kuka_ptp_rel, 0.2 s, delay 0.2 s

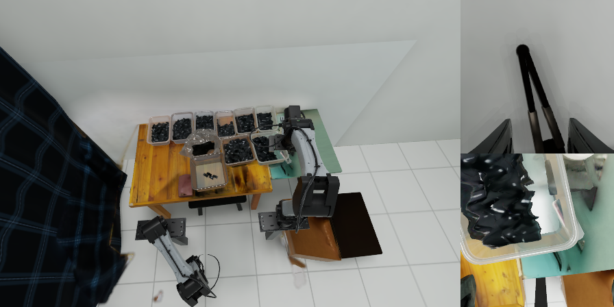R joints -4 78 66 -63 0 1, 277 -287 630, 25 -2 -97, -9 -100 0, 97. L joints -148 208 83 54 20 27, -227 192 20, -43 14 -89, 1 99 15, 40. Camera -178 -47 1428, 49 -1 -87, -6 -100 -2

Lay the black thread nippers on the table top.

R: GRIP(98.0)
L: PTP_REL {A1 -0.10, A2 -0.03, A3 -0.19, A4 0.26, A5 -0.03, A6 -0.10}
L: GRIP(39.5)
